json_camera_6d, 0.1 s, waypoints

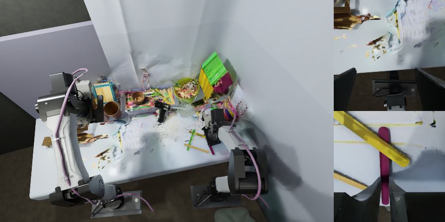R 229 174 949, -6 28 96, 97 -22 13, 11. L -298 38 709, -3 8 100, 99 -10 4, 87. Camera 920, -1 -53 -85
{"right": {"position": [0.229, 0.174, 0.949], "rotation": [-0.251, -0.933, 0.257, 0.966, -0.224, 0.130], "gripper": 0.011}, "left": {"position": [-0.298, 0.038, 0.709], "rotation": [-0.108, -0.991, 0.079, 0.994, -0.105, 0.043], "gripper": 0.087}}

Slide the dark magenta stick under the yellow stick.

{"right": {"position": [0.229, 0.166, 0.949], "rotation": [-0.248, -0.941, 0.231, 0.967, -0.226, 0.118], "gripper": 0.000}, "left": {"position": [-0.298, 0.038, 0.709], "rotation": [-0.108, -0.991, 0.078, 0.994, -0.105, 0.042], "gripper": 0.087}}
